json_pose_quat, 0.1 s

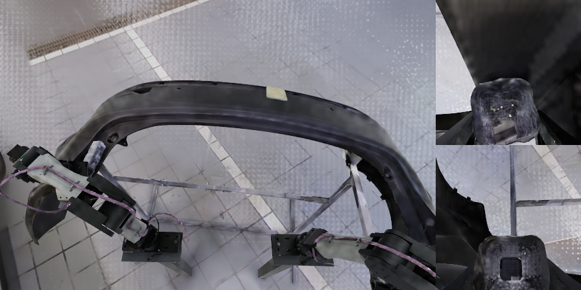R -116 -494 1158, 56 -9 -82, 15 99 0, 40. L 195 495 1315, 44 -4 -90, 4 100 -3, 43. Camera -168 11 2097, 52 3 -85, 2 -100 -2
{"right": {"position": [-0.116, -0.494, 1.158], "rotation": [0.298, 0.074, 0.951, -0.024], "gripper": 0.040}, "left": {"position": [0.195, 0.495, 1.315], "rotation": [0.227, 0.017, 0.974, -0.018], "gripper": 0.043}}

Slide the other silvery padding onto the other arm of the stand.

{"right": {"position": [-0.110, -0.500, 1.154], "rotation": [0.302, 0.058, 0.951, -0.014], "gripper": 0.000}, "left": {"position": [0.195, 0.495, 1.314], "rotation": [0.225, 0.018, 0.974, -0.017], "gripper": 0.000}}
